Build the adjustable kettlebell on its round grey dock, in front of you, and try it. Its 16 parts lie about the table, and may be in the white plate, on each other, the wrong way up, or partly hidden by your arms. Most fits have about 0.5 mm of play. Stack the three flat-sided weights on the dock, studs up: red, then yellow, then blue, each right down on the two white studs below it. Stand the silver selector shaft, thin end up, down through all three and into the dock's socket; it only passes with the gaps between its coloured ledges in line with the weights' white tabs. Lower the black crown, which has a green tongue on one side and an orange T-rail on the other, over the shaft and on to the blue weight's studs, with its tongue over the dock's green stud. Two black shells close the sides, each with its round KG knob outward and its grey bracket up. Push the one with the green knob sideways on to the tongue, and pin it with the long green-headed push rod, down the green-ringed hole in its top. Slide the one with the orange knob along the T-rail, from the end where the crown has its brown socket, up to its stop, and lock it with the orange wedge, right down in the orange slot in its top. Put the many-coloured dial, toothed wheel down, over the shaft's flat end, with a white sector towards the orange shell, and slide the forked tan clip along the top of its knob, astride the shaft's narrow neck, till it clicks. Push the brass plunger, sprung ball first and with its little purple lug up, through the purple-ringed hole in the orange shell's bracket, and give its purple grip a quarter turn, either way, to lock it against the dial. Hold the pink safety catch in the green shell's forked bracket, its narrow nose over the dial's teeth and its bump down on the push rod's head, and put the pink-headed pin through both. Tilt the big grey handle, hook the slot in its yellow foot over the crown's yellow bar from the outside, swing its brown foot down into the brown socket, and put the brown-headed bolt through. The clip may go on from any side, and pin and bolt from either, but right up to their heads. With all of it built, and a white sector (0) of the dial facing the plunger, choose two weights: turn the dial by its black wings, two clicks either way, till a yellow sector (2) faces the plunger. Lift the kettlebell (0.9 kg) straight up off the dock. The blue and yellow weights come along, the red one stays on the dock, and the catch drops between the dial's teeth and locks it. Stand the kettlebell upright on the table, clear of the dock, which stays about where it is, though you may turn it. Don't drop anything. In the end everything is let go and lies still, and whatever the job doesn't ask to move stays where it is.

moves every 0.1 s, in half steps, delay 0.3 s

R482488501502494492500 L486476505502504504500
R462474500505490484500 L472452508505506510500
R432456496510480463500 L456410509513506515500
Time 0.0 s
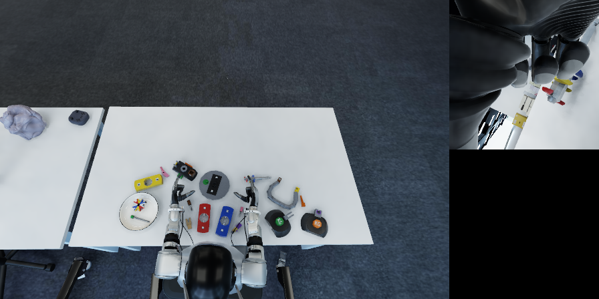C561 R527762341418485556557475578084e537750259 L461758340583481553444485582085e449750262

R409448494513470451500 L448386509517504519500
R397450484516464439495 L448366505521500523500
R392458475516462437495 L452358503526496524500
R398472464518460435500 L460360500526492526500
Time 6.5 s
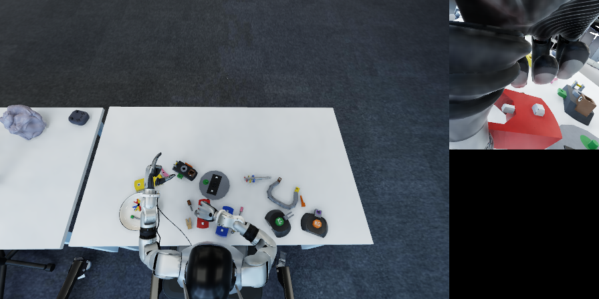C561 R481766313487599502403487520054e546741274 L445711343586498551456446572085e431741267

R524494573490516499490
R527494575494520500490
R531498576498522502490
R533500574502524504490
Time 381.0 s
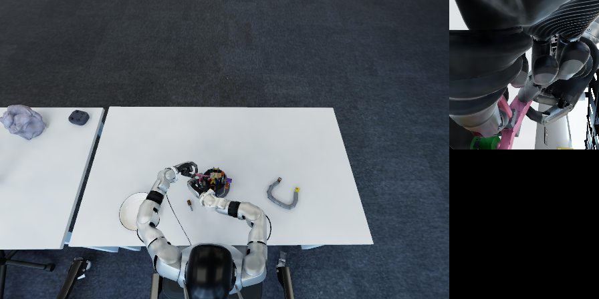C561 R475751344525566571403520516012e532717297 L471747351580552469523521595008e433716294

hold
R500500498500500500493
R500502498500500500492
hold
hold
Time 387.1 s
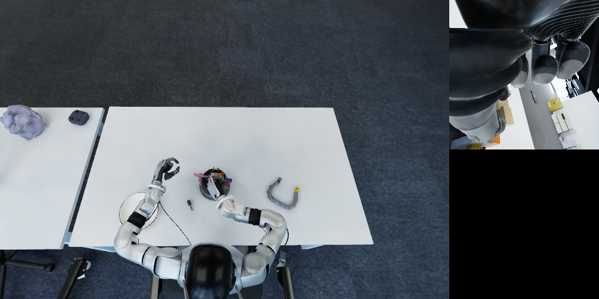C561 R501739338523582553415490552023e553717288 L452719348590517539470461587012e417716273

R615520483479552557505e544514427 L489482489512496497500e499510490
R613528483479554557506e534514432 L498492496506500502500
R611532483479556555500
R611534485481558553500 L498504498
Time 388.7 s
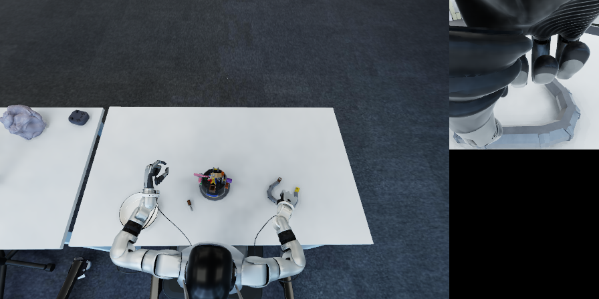C561 R572768327457587524553503585032e568727260 L445711343586498551456447572012e415717266

R502508492
R502508492
R502508492
R502506494
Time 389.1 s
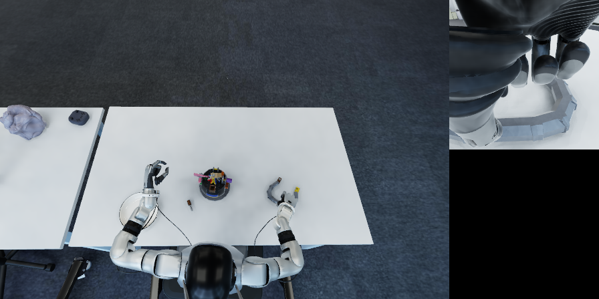C561 R574771327457587525554503584032e567729260 L445711343586498551456447572012e415717266

R502504496
hold
hold
hold
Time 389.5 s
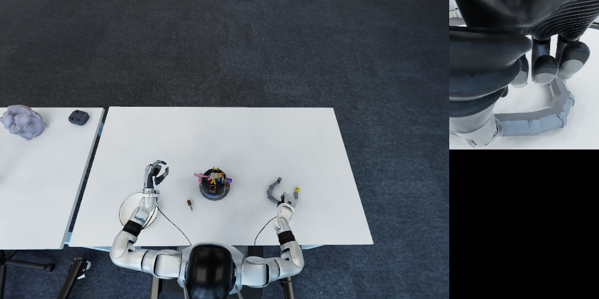C561 R574772326457587524554504584032e567729260 L445711343586498551456447572012e415717266

R500508500
R500518500
R502524500
R500528500
R500522502500500500489
R498518504500500500489
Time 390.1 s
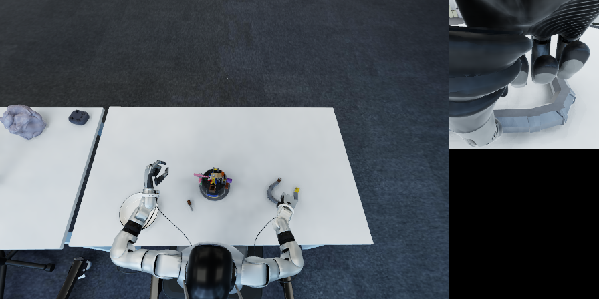C561 R574773326458588523554504584032e567730260 L445711343586498551456447572012e415717266

R500508504500500500473
R498504504500500500477
R498500504500500500486
R498500502500500500485
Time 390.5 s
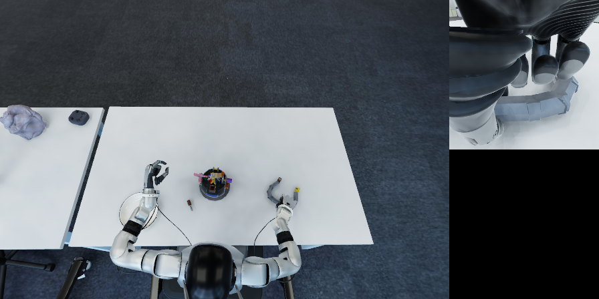C561 R574777326458588523554504584023e566731260 L445711343586498551456447572012e415717266

R498500502500500500485
R498490502
R498480502
R496464502
R500450504
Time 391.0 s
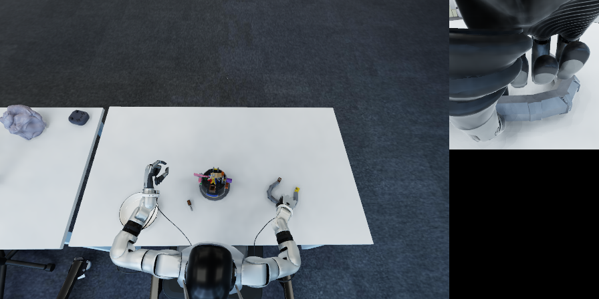C561 R574777326458588523554504584019e566731261 L445711343586498551456447572012e415717266

R500460504
R500476506
R500490504
R502492504
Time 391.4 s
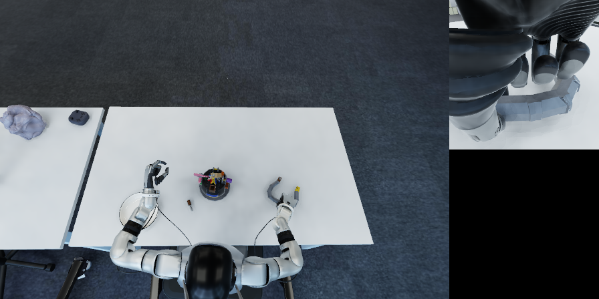C561 R574772326458588522553505584019e567729260 L445711343586498551456447572012e415717266

R502492504
R502492504
R502494504
R500496502
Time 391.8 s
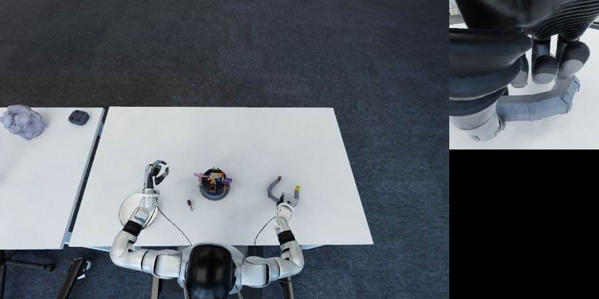C561 R573771326458588522553505584019e567729260 L445711343586498551456447572012e415717266

hold
hold
hold
hold
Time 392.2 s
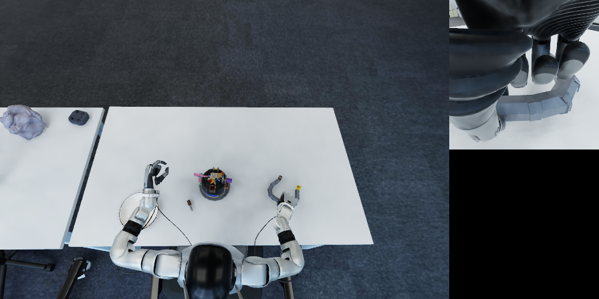C561 R573770326458588523554504584019e567729260 L445711343586498551456447572012e415717266

R479504491500492500490
R457508483500484500490
R428510470502470500490
R410510465504460500490
R395506460506452500490
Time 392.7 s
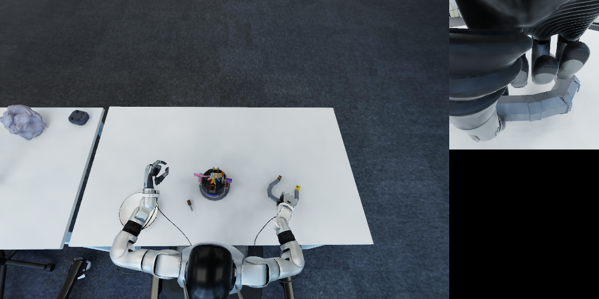C561 R572770326457587522552504585019e567729259 L445711343586498551456447572012e415717266

R389502461508448500490
R389500457506448498490
R391500453502448498490
R403500452498454498490
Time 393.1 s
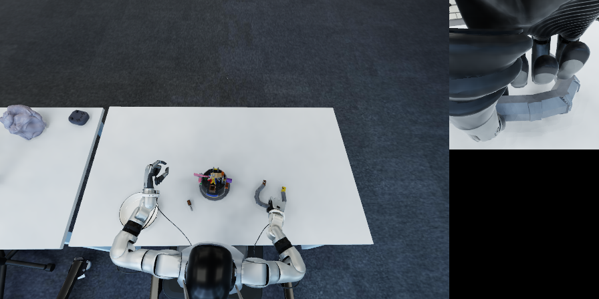C561 R557772320452587514532503595019e568729254 L445711343586498551456447572012e415717266

R413502449494460496490
R437516460494474498490
R458526473496484498490
R477524483496494500490
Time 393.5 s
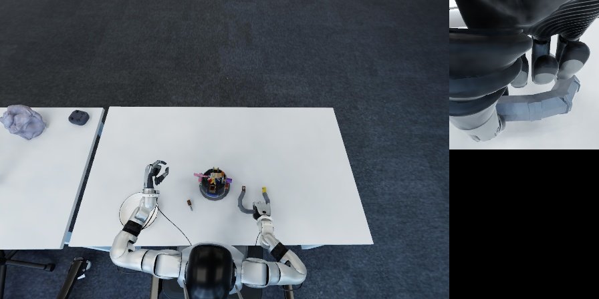C561 R539771313451587501503501600019e568729252 L445711343586498551456447572012e415717266

R489516489
R494508492
R494506494
R494506494
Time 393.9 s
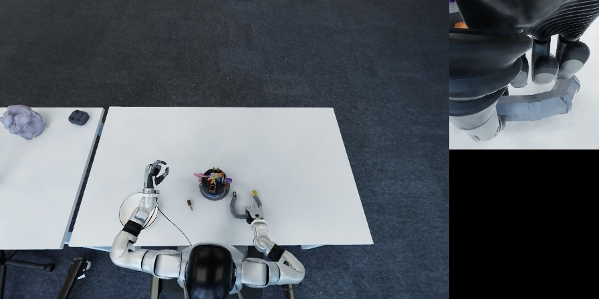C561 R533773309452587495494503600019e567731252 L445711343586498551456447572012e415717266

R494506494
R496504494
R496504496
R498502496
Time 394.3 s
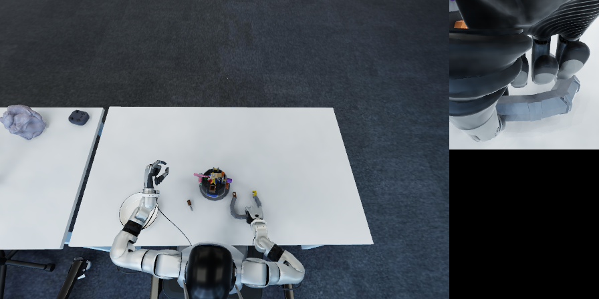C561 R533773309452588494494503600019e567731252 L445711343586498551456447572013e415717266

hold
hold
hold
hold
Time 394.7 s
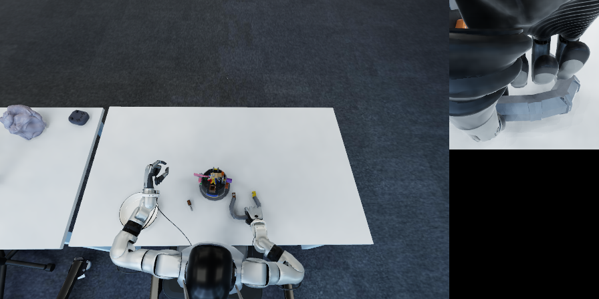C561 R532774308452587494494504600019e567731252 L445711343586498551456447572013e415717266

R500506500
R500512502
R500516502500498500490
R498516500
R498514498
R496510498
R498506498
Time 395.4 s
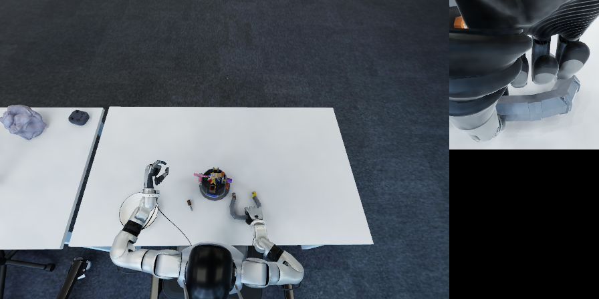C561 R532775309452588495494503600019e567732252 L445711343586498551456447572013e415717266

R498504498
hold
hold
hold
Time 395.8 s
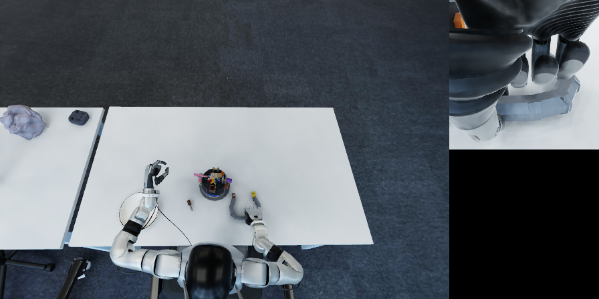C561 R532777309452587494493503600019e566732252 L445711343586498551456447572013e415717266

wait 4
R500500500500500500514
hold
hold
R500500500500500500493
R500500500500500500493
hold
hold
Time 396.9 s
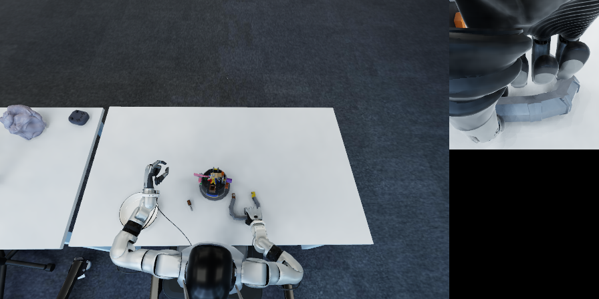C561 R532777309452587494493503600024e566732252 L445711343586498551456447572013e415717266

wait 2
R502498498500500500515
R504496496500500500515
R504486498500500500506
R502476500
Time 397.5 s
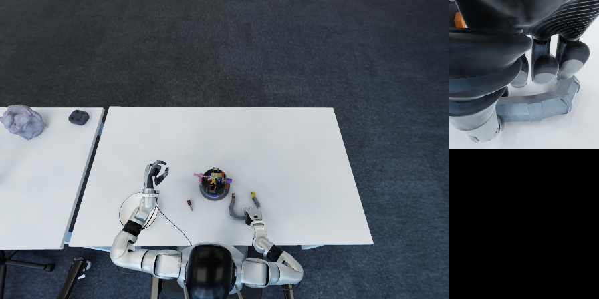C561 R532777309452587494493503600023e566732252 L445711343586498551456447572013e415717266

R502462500
R502450502
R502462502
R500480502
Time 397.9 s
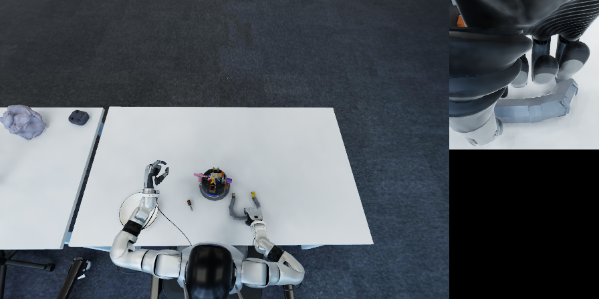C561 R532775308452587493492504600030e567731252 L445711343586498551456447572013e415717266

R500492502
R502496502
R502496502
R504496502
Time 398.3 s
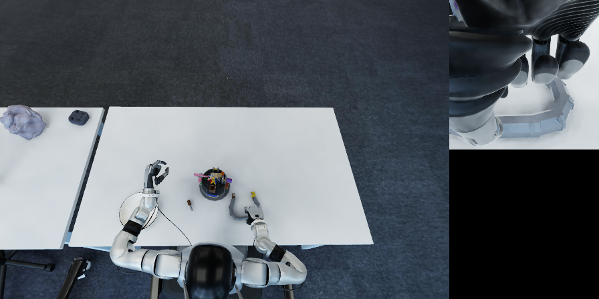C561 R532770308451587493492504600030e568729252 L445711343586498551456447572013e415717266

R502496502
hold
hold
hold
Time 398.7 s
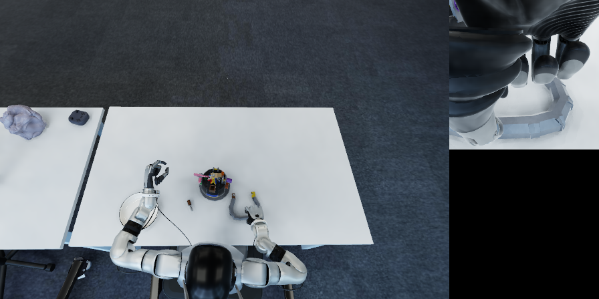C561 R532769308452587494493503600030e568729252 L445711343586498551456447572013e415717266

hold
R507484514509498509500 L516508493503506512500
R512466527519498519500 L533514488505514524500
R521438547534502536500 L559530480511526543506
R526414563545506547500 L577540475514536557506
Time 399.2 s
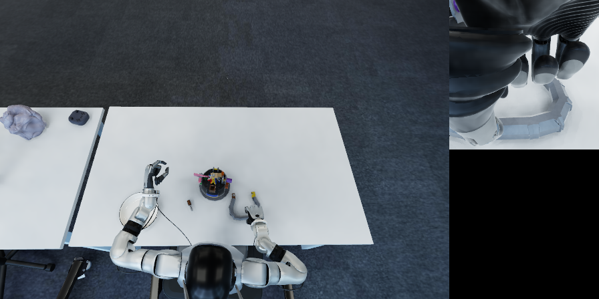C561 R533769308451587494493503600030e569728251 L445711343586498551456446572013e415717266

R532396570551512555500 L586556469514542565508
R536384572554516561500 L590570466514544569506
R542378566552520563500 L592580464514546569507
R546376561552520563500 L592584462514546569506
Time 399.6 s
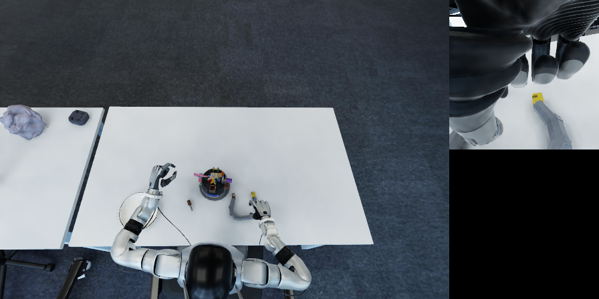C561 R537759316435575512497482598030e570725247 L455715340591517537483433573017e416718268

R551374555550522561500 L592590460512544569508
R555372551550522563500 L592594458512544571506
R557376541546522559500 L593598456514544571507
R554386533541518556500 L591600456514544571506
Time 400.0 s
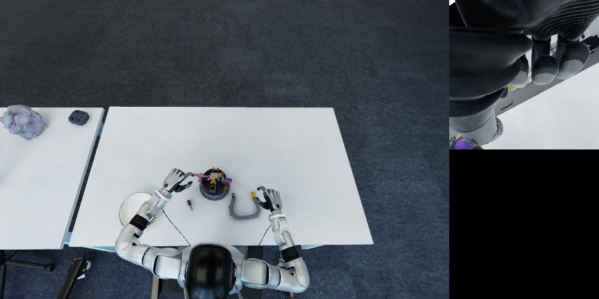C561 R543739327417540539519455587030e569728246 L471727334585551515531430564024e418719273

R546408523531514544500 L593602456514542571500
R539428516524510537500 L593602456514542571500
R524460507513506521500 L593600456513538573500
R516482503505504512500 L590600458513536573500
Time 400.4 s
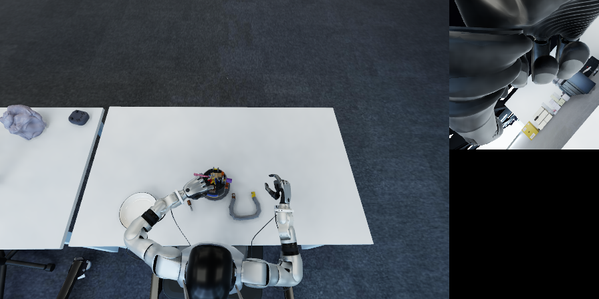C561 R552719335416498554546445570030e566733251 L488742327559581500573447543031e424722281

R506492500 L576588467510528568500
R504494500 L563580474508524562500
R502492500 L535570486504512540500
R504494500 L516566493503504520500
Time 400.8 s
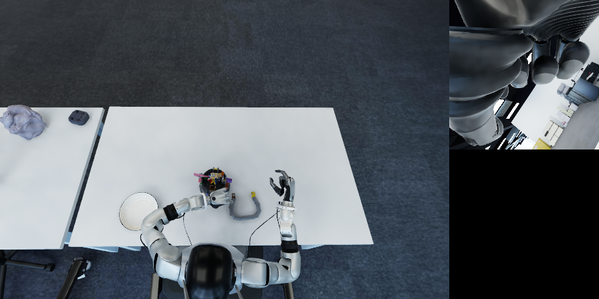C561 R555713336419485556555446564030e565734253 L507758319521598497596480518031e437726291

R502496500 L500542500502500508500
L504518498
L504504498
L506500498
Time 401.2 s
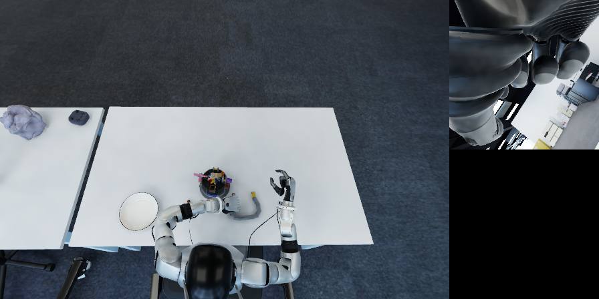C561 R555712336419484557555447564030e565734253 L513769316499600499600501510031e449728295

L506500496
L506500496e504508496
L506498498
hold
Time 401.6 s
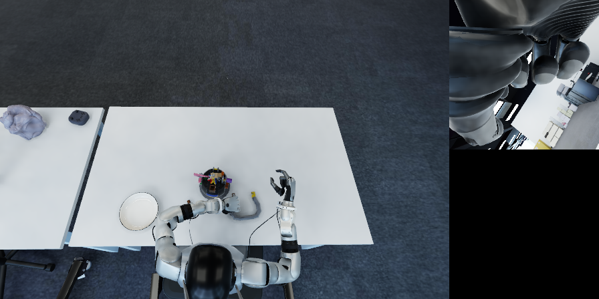C561 R556712336419483557556447564030e565734253 L513771316498600499599502510031e449729295

hold
hold
hold
hold
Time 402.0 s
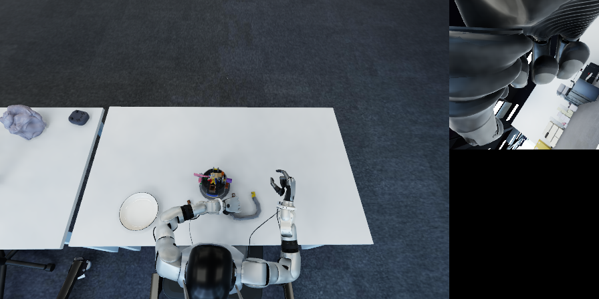C561 R556712336419483557556447564030e565734253 L514771315498600499600502509031e450730295

hold
hold
hold
L500510498
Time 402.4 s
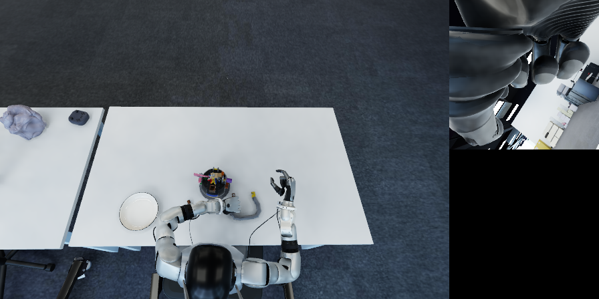C561 R556712336419483557556447564030e565734253 L514771316498600499600502509031e450730295

L498520500
L498526500
L496530496
L498528494498500500489
L500524492498500500489
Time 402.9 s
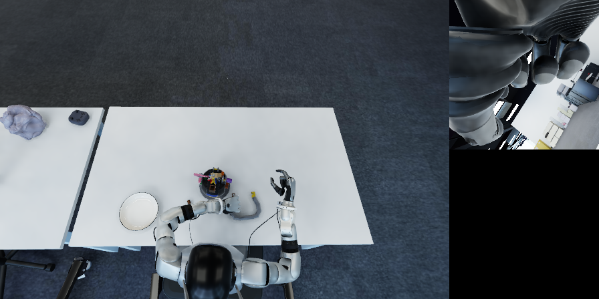C561 R556712336419483557556447564030e565734253 L514772316499600500600501509031e450730294

L500516494498500500474
L498510496500500500478
L498506496500500500485
L500506494498500500485
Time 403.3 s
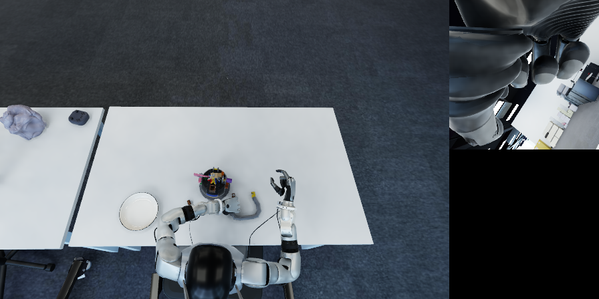C561 R556712336419483557556447564030e565734253 L514775316499600499600501510023e451731294

L500506494498500500485
L500496494
L498486494
L500468494
L502452496
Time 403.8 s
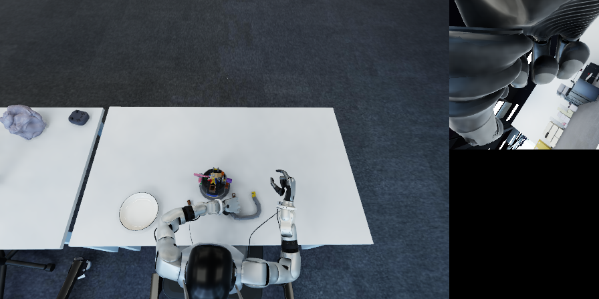C561 R556712336419483557556447564030e565734253 L514776316499600500600501510020e451731294

L506458500
L508474500
L506488502
L504490502
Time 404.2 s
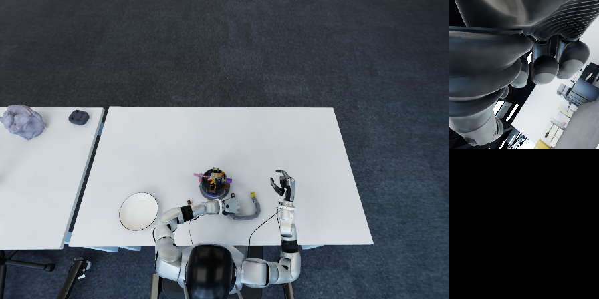C561 R556712336419483557556447564030e565734253 L513772315497600500599503510020e449731294

L504490502
L504488502
L504492502
L502494502
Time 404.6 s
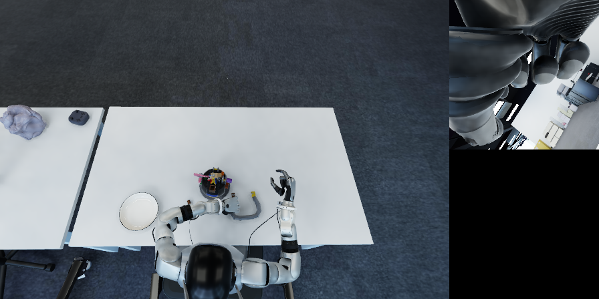C561 R556712336419483557556447564030e565734253 L513771315497600499599503510020e449730294

hold
hold
hold
hold
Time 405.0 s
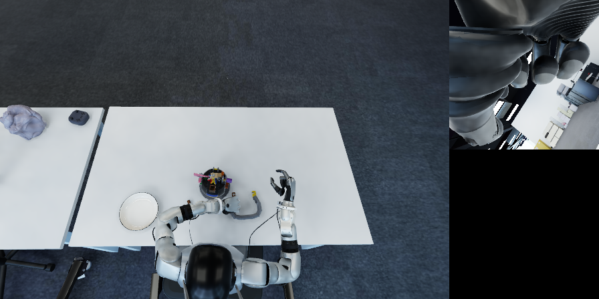C561 R556712336419483557556447564030e565734253 L514770315499600499600501510020e449730295

L494482498490502493490
L488464499479504485490
L482434497458502473490
L482414493442500466490
L478404497432488462490
L480402497428482464490
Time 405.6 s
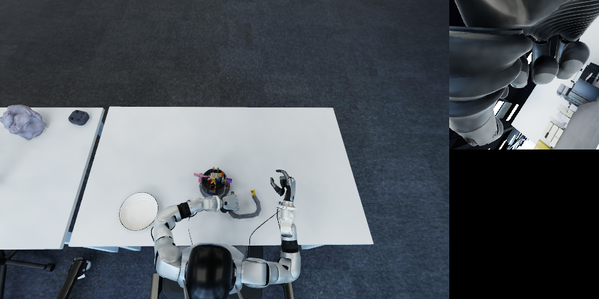C561 R556712336419483557556447564030e565734253 L512766316503600491600497509020e446728295

L480406503430470468490
L483408509432464472490
L483414515434456474490
L485420515436454476490
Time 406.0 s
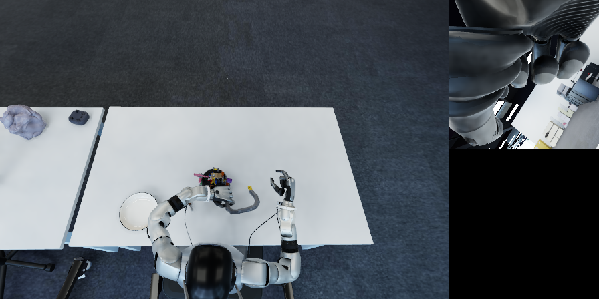C561 R556712336419483557556447564030e565734253 L507751316524587456596484521020e442723296

L483428521441450478490
L481434523443446479490
L480442529445444479490
L478444535447442479490
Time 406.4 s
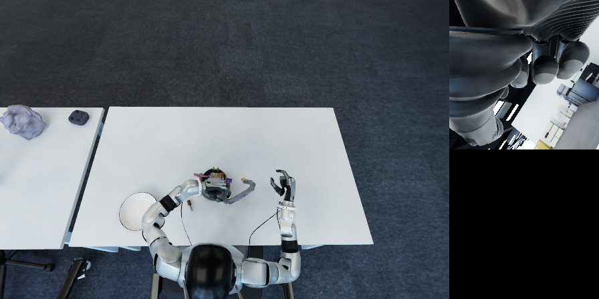C561 R556712336419483557556447564030e565734253 L504736320549561438584485552020e436721294

L473450544449440477490
L467456548450438477490
L461464552452438475490
L457470557454440475490e500512494
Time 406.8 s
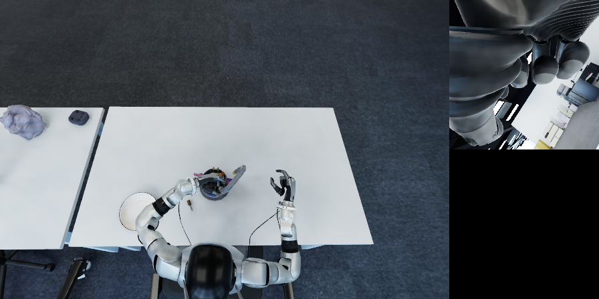C561 R556712336419483557556447564030e565734253 L500725326576534444560497580020e431719291

L457482555460448474490e504518496
L461490550464454476490
L468510538479470485490
L479526523488486495490
